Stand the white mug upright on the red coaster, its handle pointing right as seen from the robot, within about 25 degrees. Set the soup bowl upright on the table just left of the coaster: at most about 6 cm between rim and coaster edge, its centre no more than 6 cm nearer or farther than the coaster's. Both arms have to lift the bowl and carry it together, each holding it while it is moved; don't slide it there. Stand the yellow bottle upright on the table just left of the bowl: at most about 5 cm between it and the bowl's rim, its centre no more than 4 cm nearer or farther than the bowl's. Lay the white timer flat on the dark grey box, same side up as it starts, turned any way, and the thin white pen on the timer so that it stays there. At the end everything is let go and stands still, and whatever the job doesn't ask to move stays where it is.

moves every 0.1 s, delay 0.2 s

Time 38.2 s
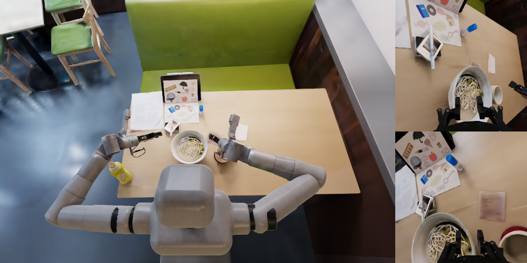C563 R519765385471571564588547487027e610718312 L442752381566553552568428487030e368726275

R503500502 L455456487521507513508
R502501500 L453460473523508518513e516551471
L450459466526506518509e519550466
L453468460521505517511
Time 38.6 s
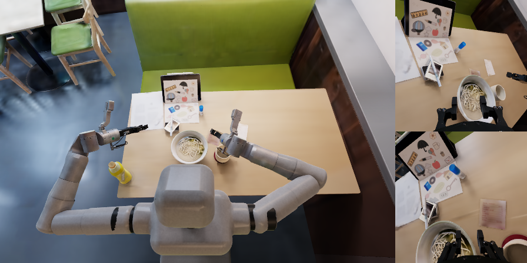C563 R520764387471571564587547487027e611718311 L425735376563550560578453459043e369727265

L455480452516506520508
L456497446508505522508e509488446
L457509439501505524500e511477441
L463524440492503522500e512471446
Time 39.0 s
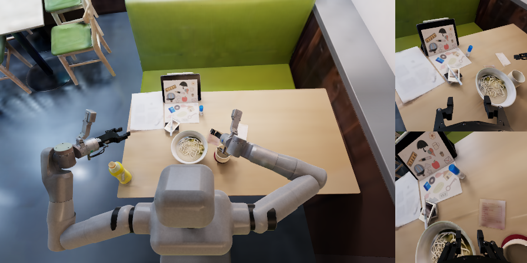C563 R520764387472571564587547487027e611718311 L410728361556550565581480446053e373733252

L470532446487500518500
Re500506498 L476532451486500515500
Re500506498 L479529455487500513500
L485522468490499510500e514469472
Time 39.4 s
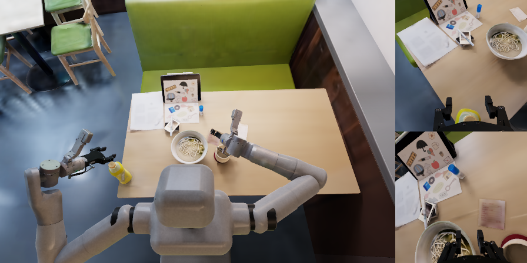C563 R520764387472572564588546486027e611718311 L395741337539575554583497444055e378722232

L491515478493499506500e511471479
L494509487496500504500
L498503495
hold
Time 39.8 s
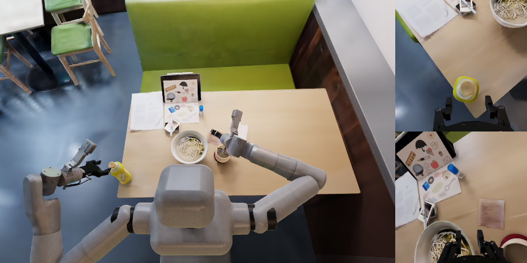C563 R520764386472572564587546486027e611719311 L392746329532582548583500445055e382715225

hold
hold
L502505503
L503510506
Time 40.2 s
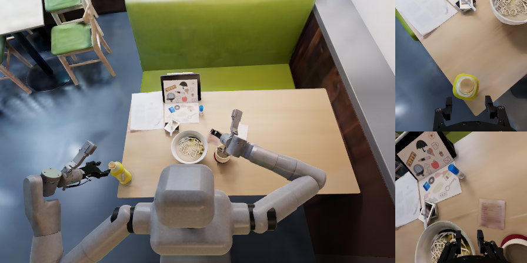C563 R520764386472572564587547486027e611719311 L392746329532582548583500445055e382715224

L507517510
L510521513
L511520512
L509517510
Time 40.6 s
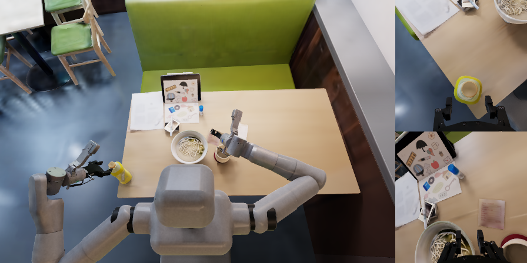C563 R520764386472572564587547486027e611720311 L393752333531582548584501445055e381716225

L507513508
L506509506
L504504503500500499460
L502501501500500499460
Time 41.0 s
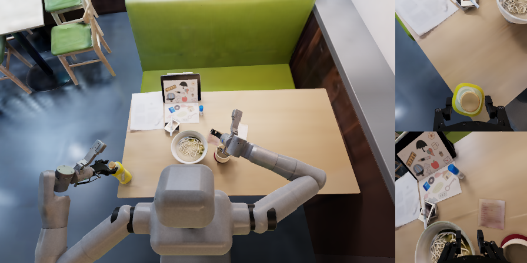C563 R520764386472572564587547486027e611720311 L396758336531582548584500445050e380718227

L501500501500500500460
L501500501500500500470
L500500501500500500470
L500500501500500500470
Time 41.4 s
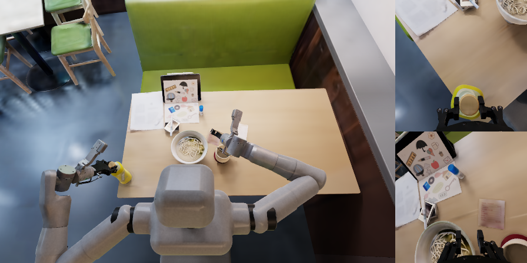C563 R520764386472572564587547486027e611720311 L396758336532582548584500445031e380718228

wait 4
L500493500
L501487500
L511483508500503500490
L520484516500505500490
L530489523501507500490
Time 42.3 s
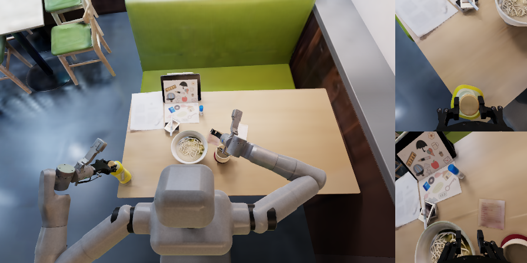C563 R520764386472572564587547486027e611720311 L398755337532582547583499445031e377718231

L535495527501507501490
L539499528500508501490
L538498528501509500490
L538498528501509500490
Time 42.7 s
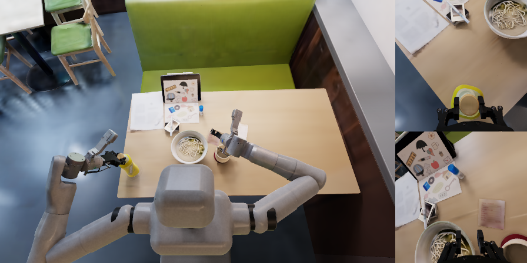C563 R520764386472572564587547486027e611720311 L413752349537582544577499436031e370716247

L537498528500508501490
L537498528500508501490
L536497528501508501490
L536497528501508500490
